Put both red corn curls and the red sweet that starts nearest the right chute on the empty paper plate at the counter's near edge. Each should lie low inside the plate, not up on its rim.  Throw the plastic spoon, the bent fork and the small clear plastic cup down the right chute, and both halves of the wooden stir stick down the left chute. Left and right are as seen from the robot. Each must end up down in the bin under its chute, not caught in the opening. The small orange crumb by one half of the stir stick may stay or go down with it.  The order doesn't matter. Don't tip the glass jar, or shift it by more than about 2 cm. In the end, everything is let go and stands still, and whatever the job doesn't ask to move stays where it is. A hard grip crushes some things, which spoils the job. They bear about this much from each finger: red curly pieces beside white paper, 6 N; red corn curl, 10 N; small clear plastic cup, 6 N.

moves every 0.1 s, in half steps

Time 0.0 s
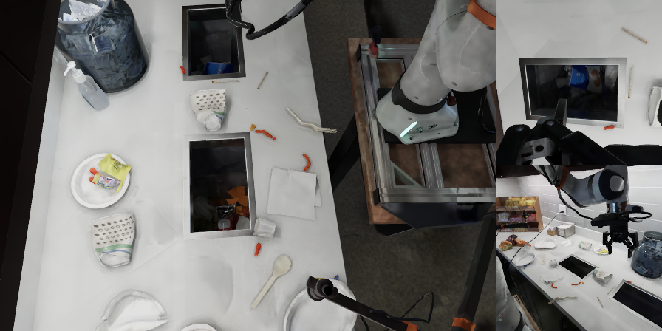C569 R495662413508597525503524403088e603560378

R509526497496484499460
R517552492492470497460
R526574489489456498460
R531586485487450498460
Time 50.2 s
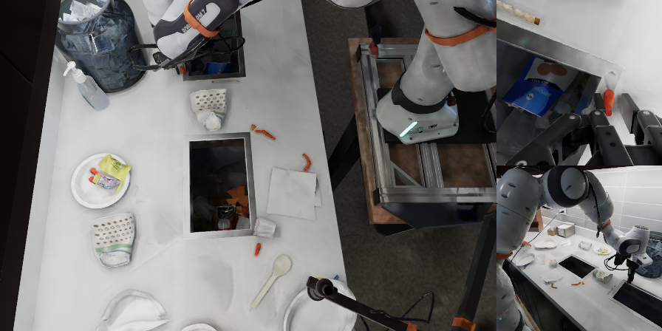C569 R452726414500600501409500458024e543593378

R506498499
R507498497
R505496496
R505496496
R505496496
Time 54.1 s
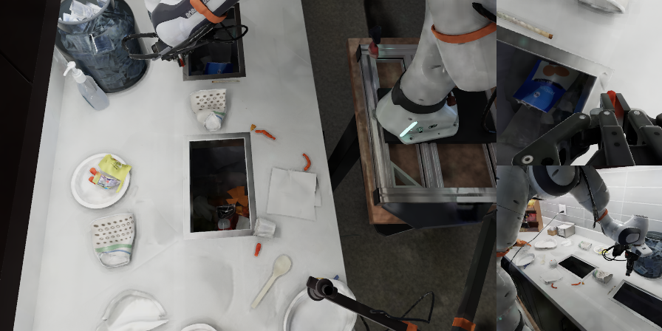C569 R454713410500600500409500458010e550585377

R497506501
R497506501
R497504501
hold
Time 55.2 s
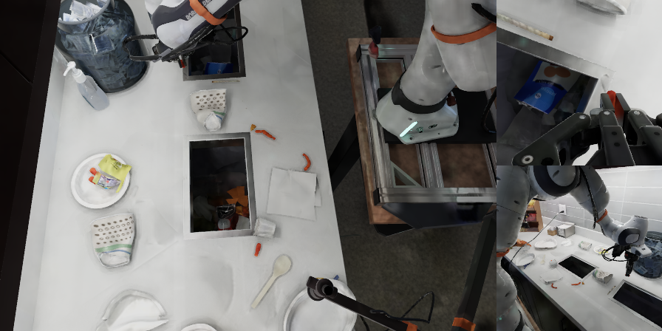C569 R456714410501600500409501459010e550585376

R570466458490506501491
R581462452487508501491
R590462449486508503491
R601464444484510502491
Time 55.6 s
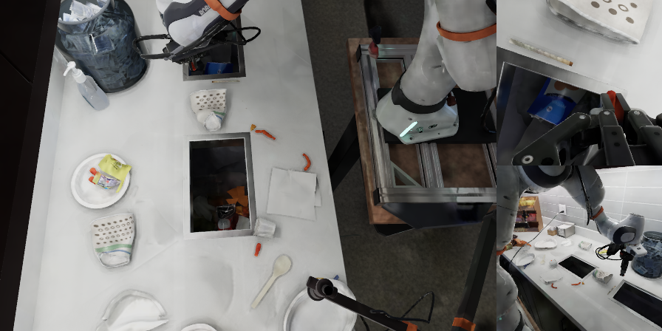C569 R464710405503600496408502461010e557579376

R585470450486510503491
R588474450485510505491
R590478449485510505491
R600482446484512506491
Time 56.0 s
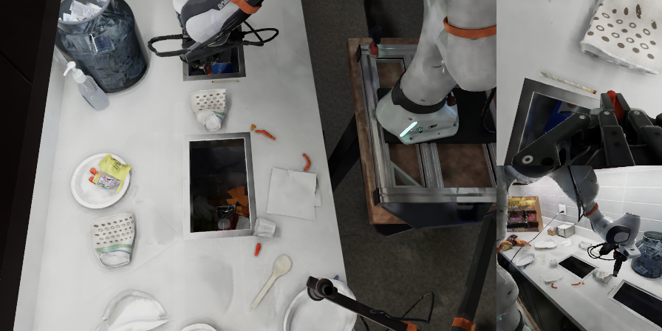C569 R476708399505599491407502464010e564573376

R579484456488510507491
R580484450487510508491
R583486446487510508491
R590488439486512507491
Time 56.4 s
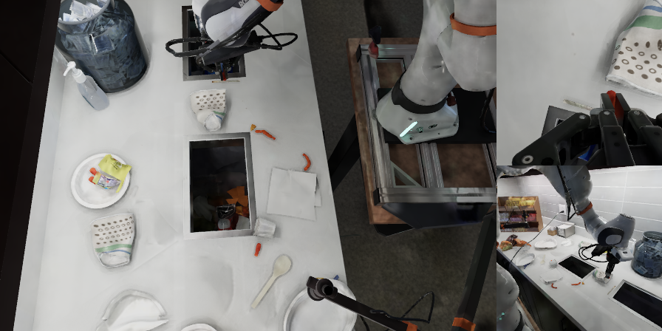C569 R486708394506599486406501467010e572569377

R573488450488510507491
R568488439488512507491
R563488429487512508491
R567488415487512508491
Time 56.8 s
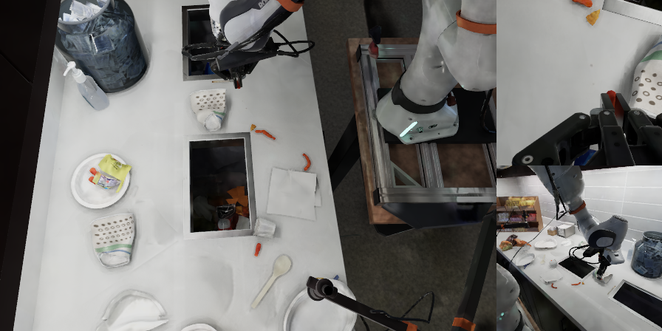C569 R496708387506598481404500470010e579566377

R555490431489510510491
R547488423490510508491
R542488417487512508491
R540490405486514507491
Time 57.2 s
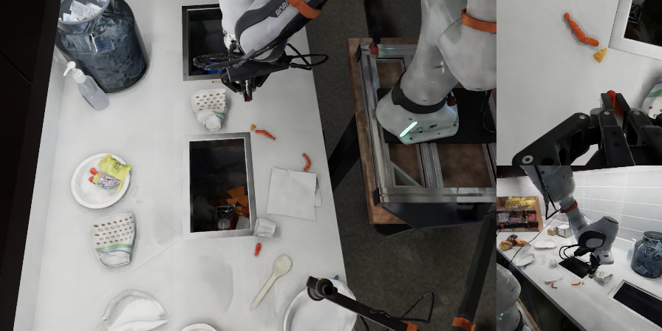C569 R502707376505597476404499473010e584564377

R533492424490512508491
R534492422491510506491
R533492419491512506491
R534492408488514507491
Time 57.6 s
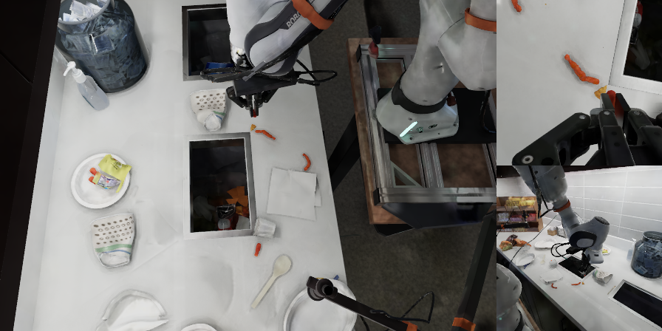C569 R506708365505596471403498477010e587563376

R528492428491512506491
R529492426491512506491
R530492424490512505491
R535492413488514507491
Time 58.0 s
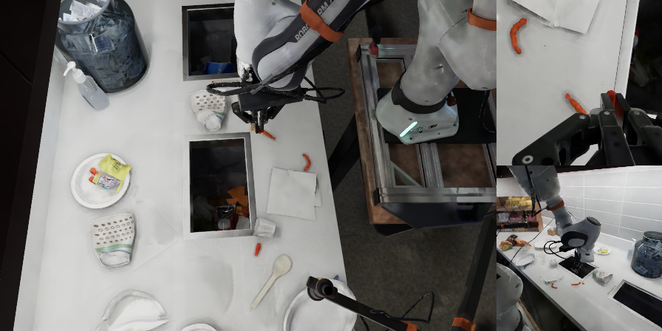C569 R509708353504594466402498480010e589563374

R530494431491512506491
R531494430491512506491
R532494428491512506491
R533494419490514505491
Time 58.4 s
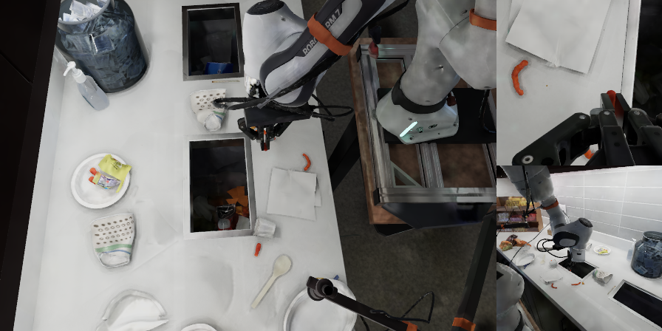C569 R513708341503592461401497484010e590562372

R529494438494510506491
R531494437494510506491
R531494434492512505491
R535494425491514506491
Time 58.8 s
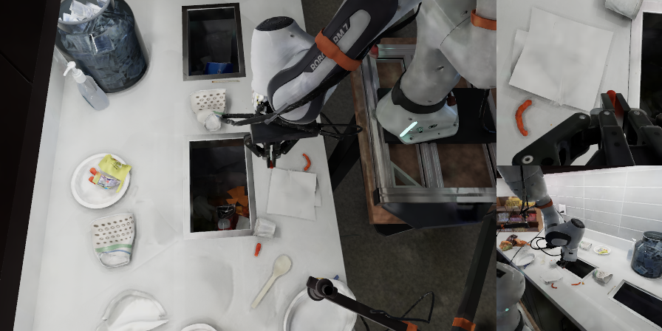C569 R516708329503590457401497488010e591562370

R530494443494512506491
R530496443494510506491
R529498440494510506491
R531500430492512505491
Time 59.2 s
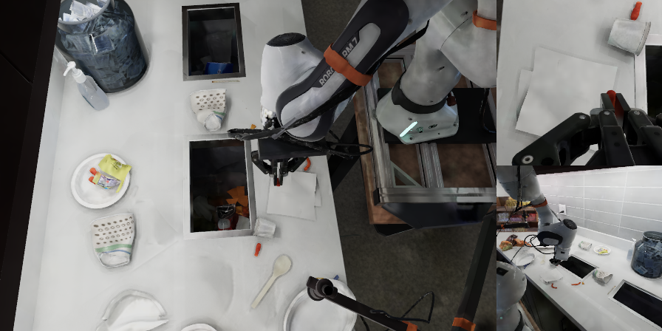C569 R520707317501588452400497492010e592562368

R527502448496508507491
R528504446497508505491
R527508444495510504491
R531510434494510506491
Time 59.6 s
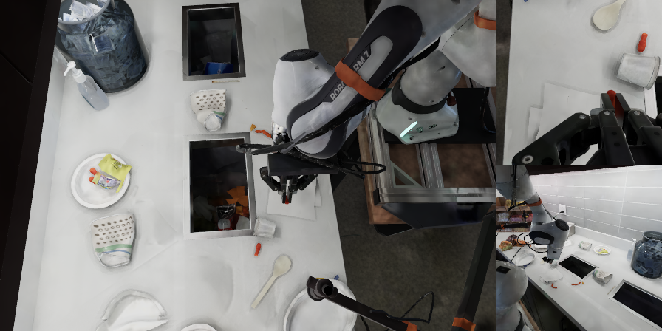C569 R525706306500585448400498496010e593562366

R522512452497508505491
R524516449497508505491
R524516444497508505491
R531518434495510504491
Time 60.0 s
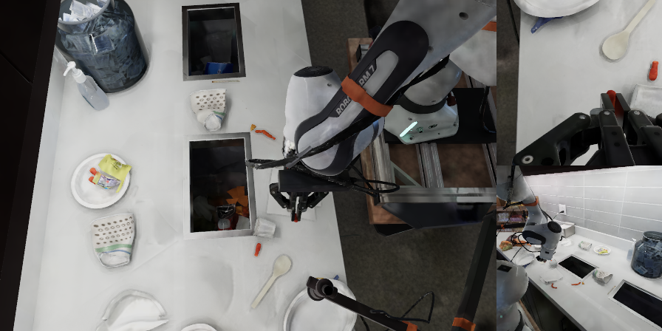C569 R530706295499582443400498499010e592563362

R523518453499508504491
R527518451499508504491
R530520450497510505491
R536520440497510505491
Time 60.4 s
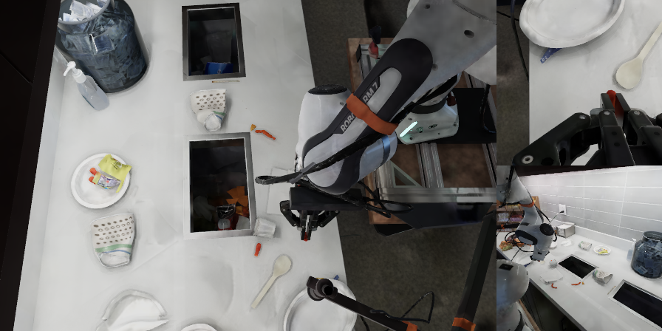C569 R535707284497579439400499503010e591564358

R530520457499508504491
R531522456501508503491
R533522452499510504491
R540522442498512503491
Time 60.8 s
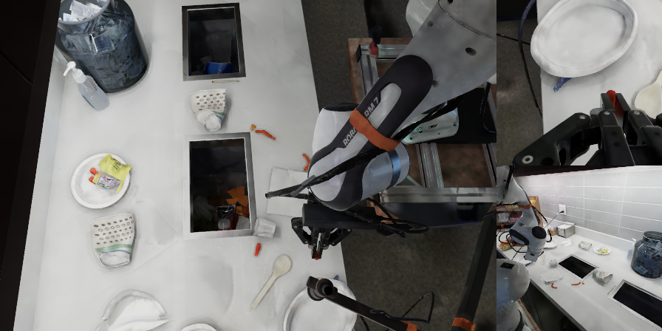C569 R541708274495576435400499507010e590565354

R533522460502508504491
R531528456502508504491
R527530451501508503491
R529534440499510502491
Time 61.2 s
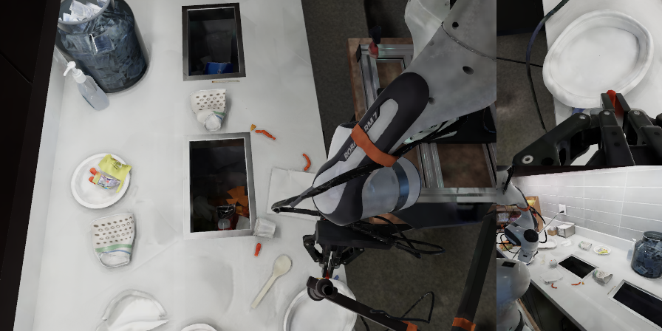C569 R546709264493573432400500510010e588567350

R524534459502508501491
R517540459503508502491
R509544461503508502491
R503544462502508501491
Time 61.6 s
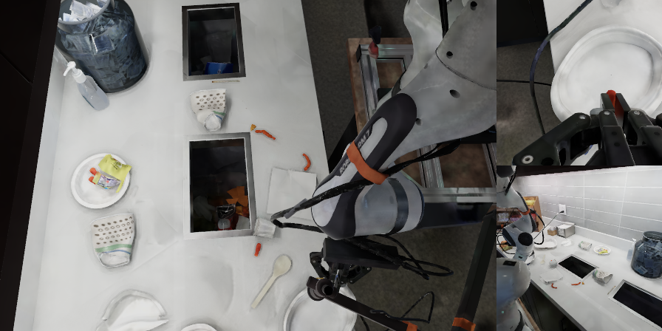C569 R548712255491571430401500513010e585570344

R502544468502506501491
R500540474503506499491
R500534481502506501491
R500526493
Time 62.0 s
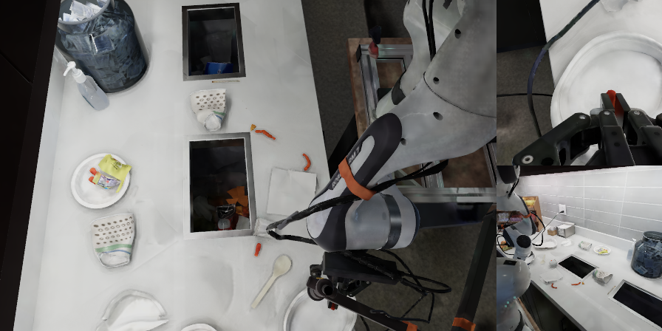C569 R548716249490570429401501515010e582574339

R500526500
R500528507506502502491
R502530508506502502491
R503532509
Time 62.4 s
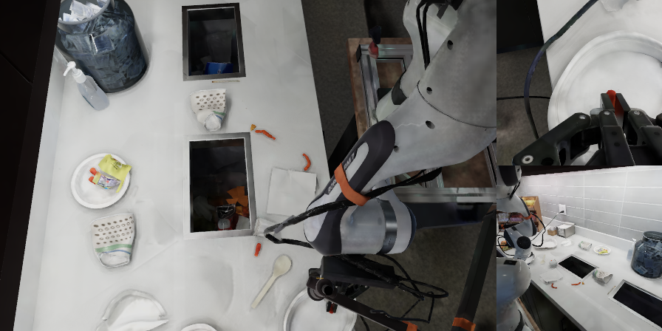C569 R548718248490570429401501515010e581576337

R505530510
R505528510e505510482
R504522512e507506485
R506518513
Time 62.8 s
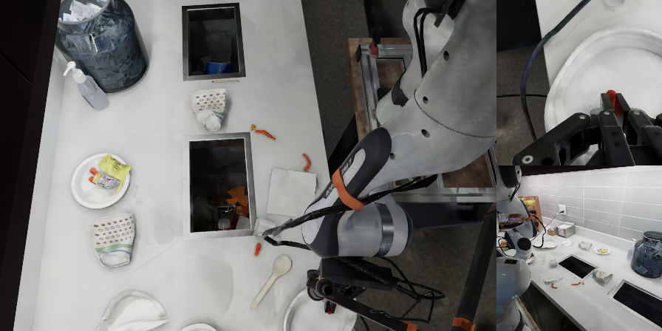C569 R547720247490570429401501515010e580577335

R507512514
R506510513
R505510515503504499514
R505510515503504499510
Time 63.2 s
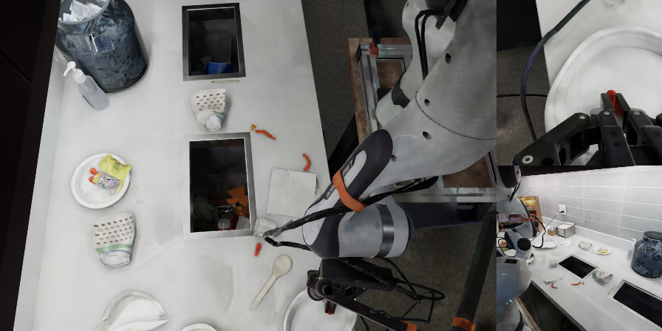C569 R547721247489570429401501516013e581577334

R507510514504502501510
R506508513
R507504512
R503500509
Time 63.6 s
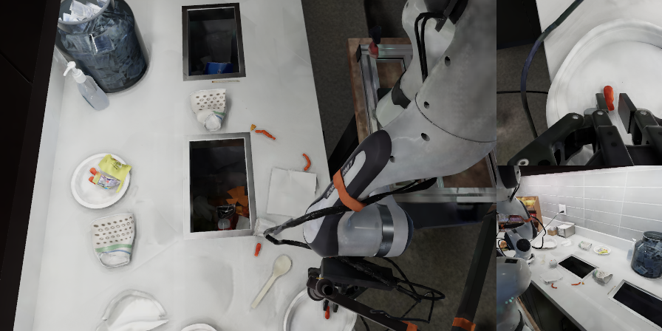C569 R548722248489571430401500516019e581578334

R500498507
R499496504
R499496504
R499496502
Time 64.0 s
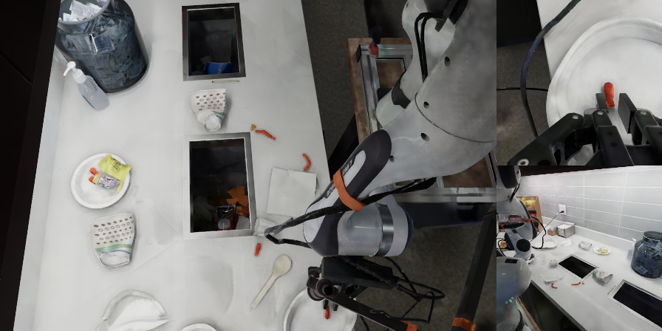C569 R548722249489571431401500516019e581578334

R500494500
R500494500
R500494500
R501494498
R501494498
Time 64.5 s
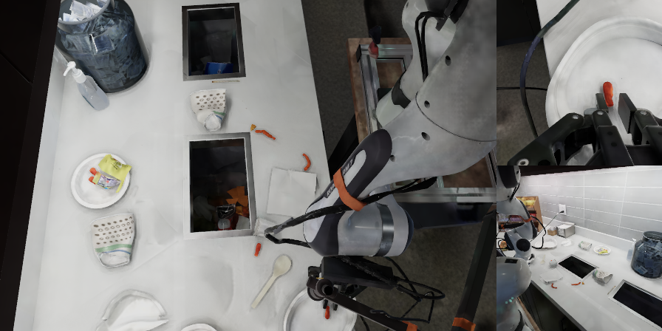C569 R548722249489571431401500516019e581577334

hold
hold
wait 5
R502482508
R504464517
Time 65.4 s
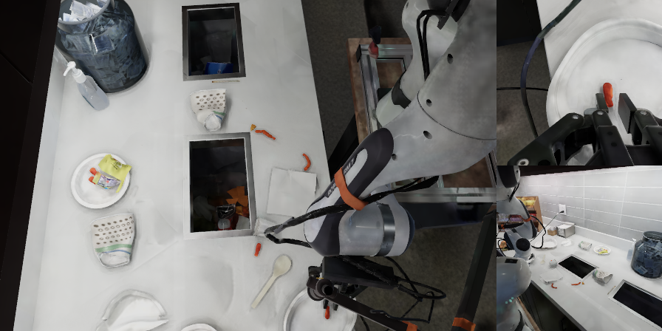C569 R548721249488571431401499516019e582576335

R497434548
R490410577
R480418597497500498540
R475434608496500499540
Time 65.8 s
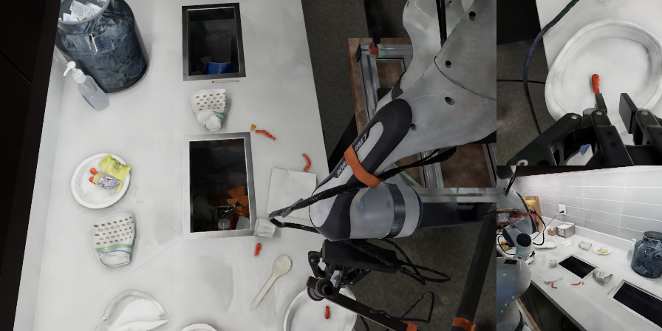C569 R546712258488572432401499517026e586570344

R477456609497498498540
R488474581497498498540
R494482565500482500532
R495488556507466504524
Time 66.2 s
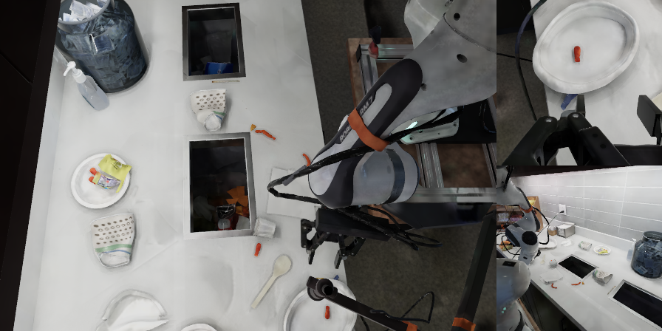C569 R543709272488574434401496513060e590566353

R490490556513456506515
R488490559515452507507
R487490561516452508500
R490490563516450508500
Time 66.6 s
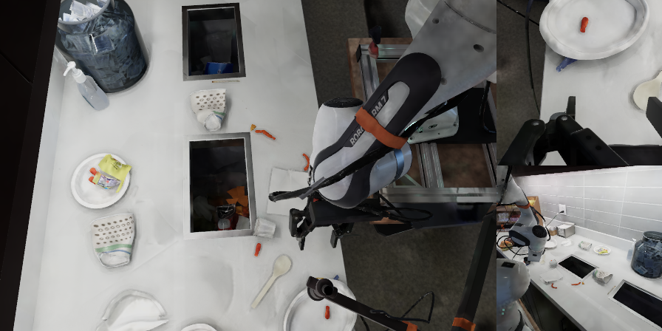C569 R540708281498580440401489489071e592564357

R490492563516450508500
R489492562517450506500
R484494561519450508500
R478494560520450506500
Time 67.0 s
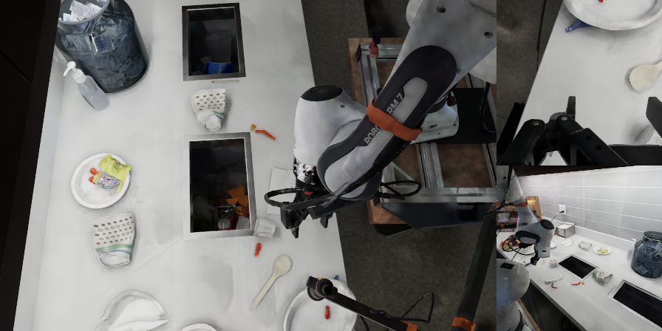C569 R536707290505586450408484463071e593563360

R471496553520450506500
R464496548521450504500
R454498537523450505500
R445500529523450505500
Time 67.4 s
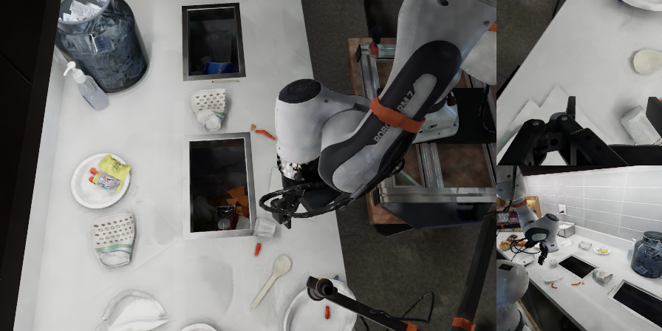C569 R530706297510592462422483439071e592563362

R439502517524450506500
R434510510524450506500
R431518503527450506500
R429522499528452504500
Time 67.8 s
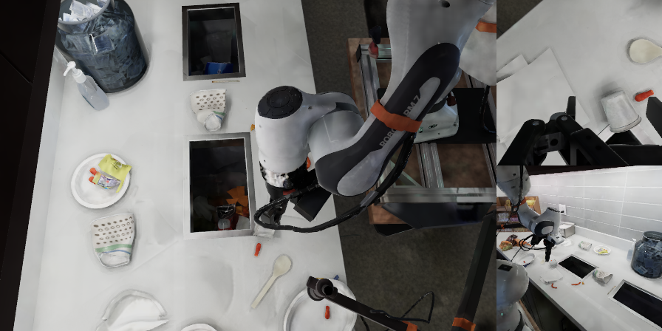C569 R522704298511596474442485420071e589564362

R445524500523466501500
R448526500523468501500
R451526502522470500500
R453524503522470503500
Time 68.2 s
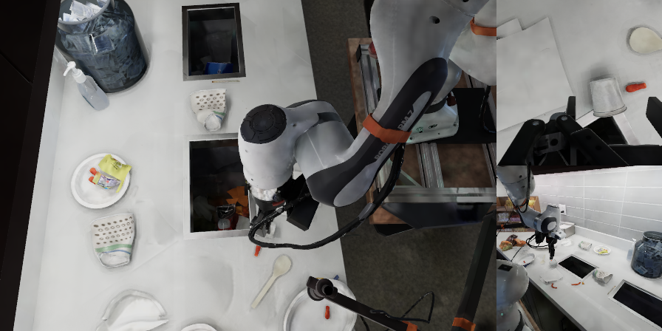C569 R515704296510598483456489411071e585566358

R463522502517478499500
R467522503517480499500
R472520506517482499500
R471520508517482499500
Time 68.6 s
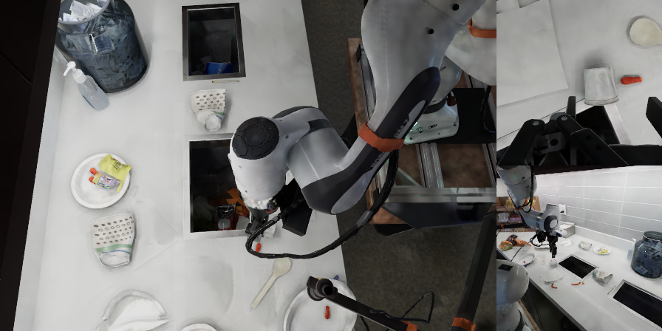C569 R511705295508599488465492407071e582567356

R471520508517482499500
R471520508517482499500
R471520508517482499500
R476520511516484498500
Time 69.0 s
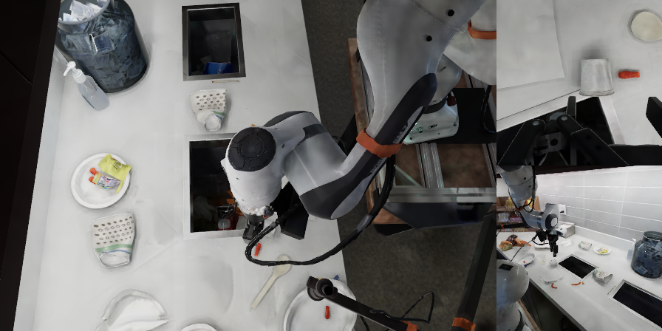C569 R508705294507599492472494404071e581568355

R482520512514490497500
R486520515512492496500
R489520517510494495500
R489518517510494495500
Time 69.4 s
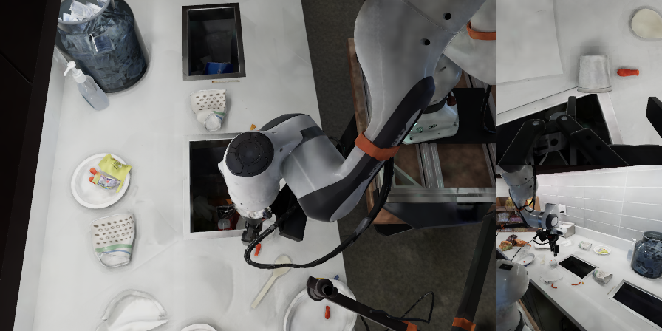C569 R508705294507600494473496404071e580569354

R491518518510494495500
R490516512509496497500
R493512507507496497500
R497508501
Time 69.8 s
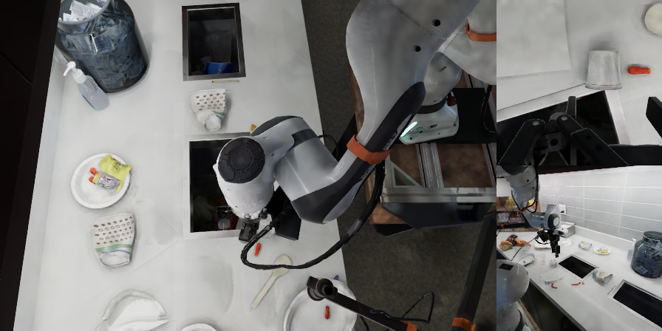C569 R506707296509600498476500403071e578570352

hold
hold
R502496501
R502496501
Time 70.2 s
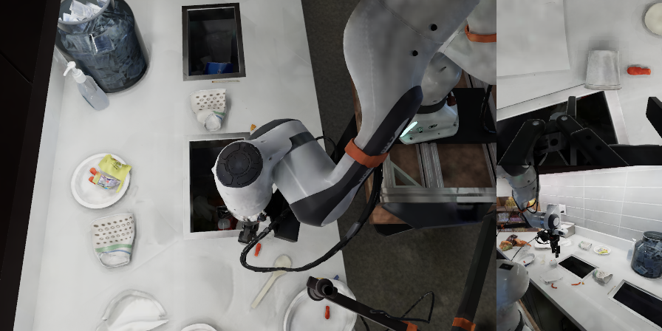C569 R506708295509600499476501403071e577571352

R502496504
R503496502
R503496502
R503496502
R503496502
R503496502
R504518501500502507488
R504534501503502514488
R506548499502502518489
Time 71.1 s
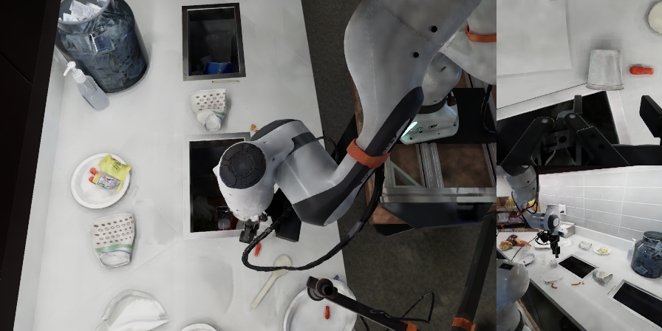C569 R506709296507600500477501403060e577571351

R505548496501502517500
R502548494500504512500
R496544495499504509500
R491538496498504506500
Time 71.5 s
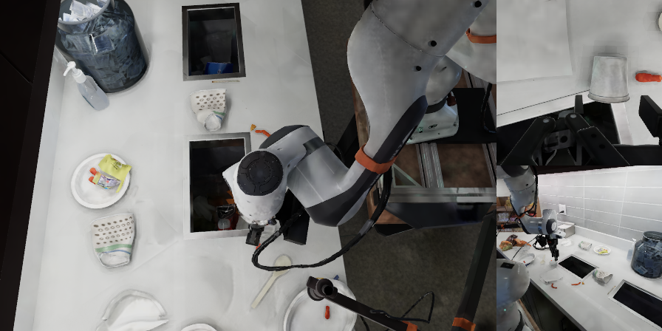C569 R508714296502600501477501403059e577571350

R491536496498504506500
R492534495499504504500
R492528495499504504500
R493522493498504503500
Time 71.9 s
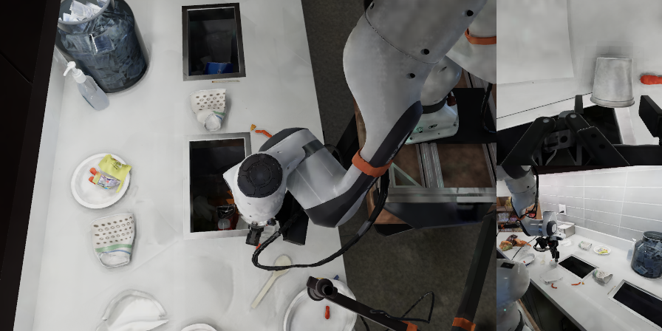C569 R508716297502600501477502403059e576572349

R491518492497504505489
R489514491497504505489
R491514492497504505491
R491514492498504503500
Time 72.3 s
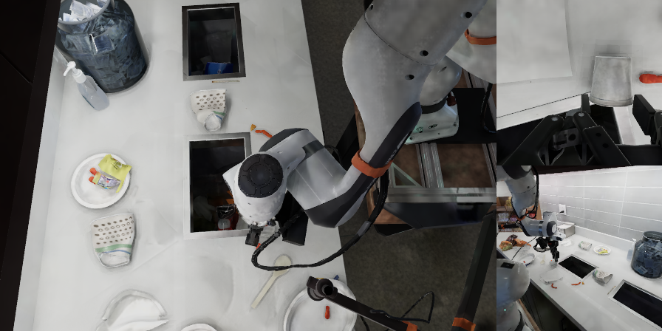C569 R507717296501600501477501403047e575573348

R494514494
R498512496
R498506496
hold
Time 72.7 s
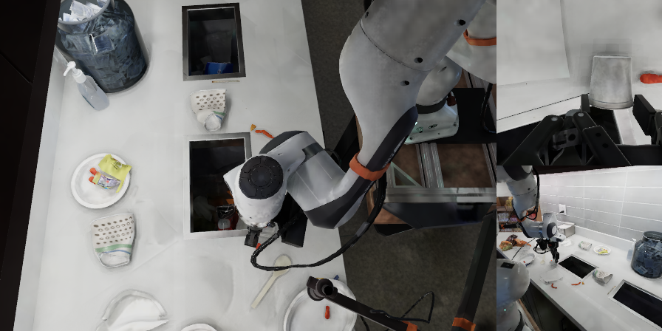C569 R507719296501600500475500403048e574573347

hold
R498496499
R498500499
R498502499
R498506499
R498508499
R498512499
R498514499
R498512499
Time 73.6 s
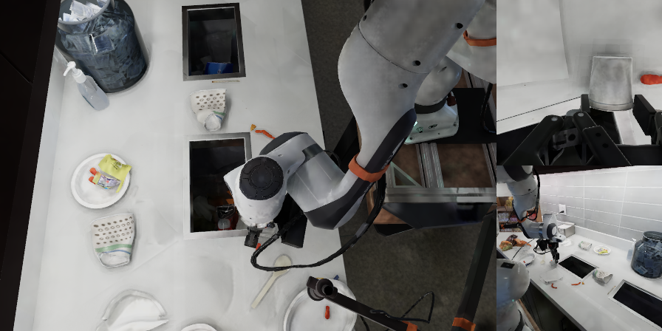C569 R507720296500600500475500403048e574574347

R498508499
R499504497
R499504497
R499504497
R500504500
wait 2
R502488501
R506474502
R521450511
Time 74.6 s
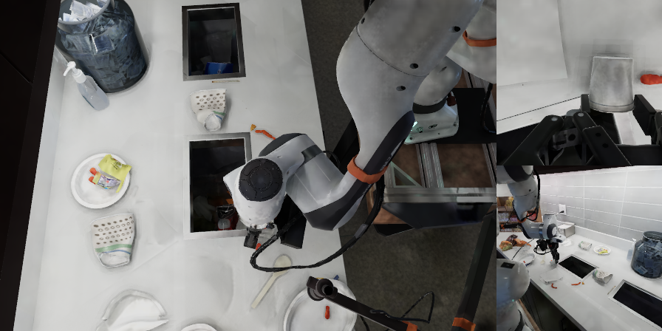C569 R506720295500600500475500403048e574574347

R537426520
R539430521
R540442523
R534458522
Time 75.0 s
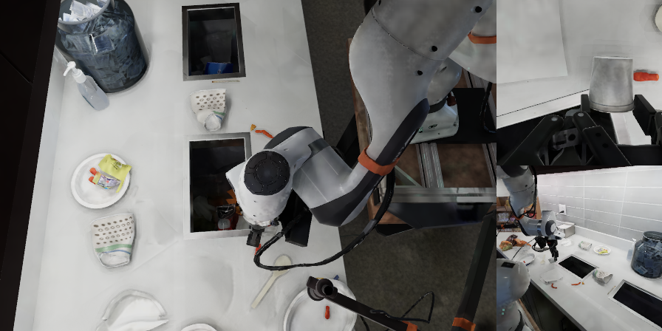C569 R508714295499600499476499403048e578571349

R528474523
R525480521
R523482520
R519482515
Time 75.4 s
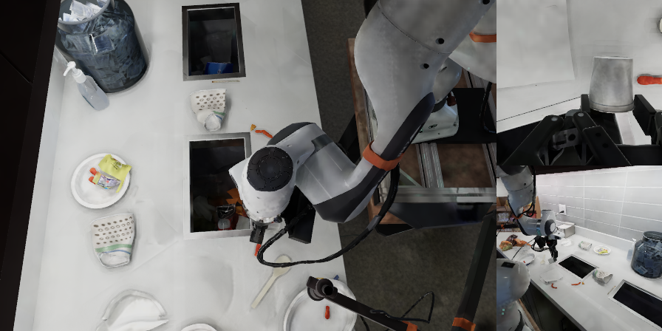C569 R510713297500600500475500403048e579570351

R512484510
R507488504
R501496503
hold
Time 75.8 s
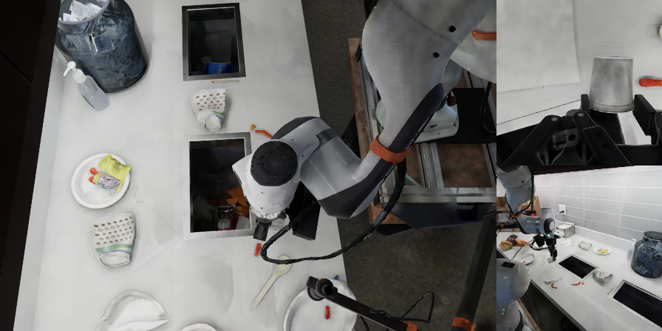C569 R512710298501600500475500403048e581568353

R496504499
R496506499
R497506498
R497506498
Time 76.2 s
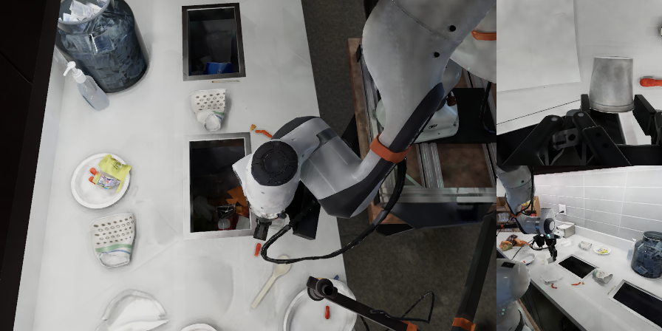C569 R512710298501600500475500403048e581568353

R497506498
R497506498
R497506498
R497504498
R495504497
R495502497
